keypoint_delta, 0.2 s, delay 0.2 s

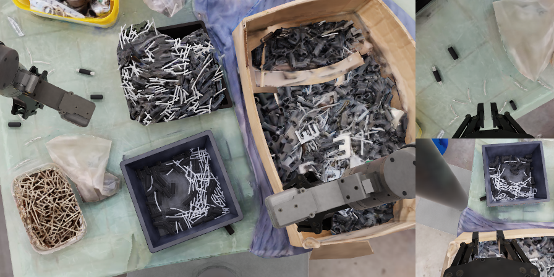R 125 877 24, -51 85 -16, -32 0 95, 27. L -299 993 221, 2 100 -1, -38 0 -92, 11. Camera 1059, 0 99 15, 100 0 0

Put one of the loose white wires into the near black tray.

R492502500505500494499500501 L501503499496501507494501499
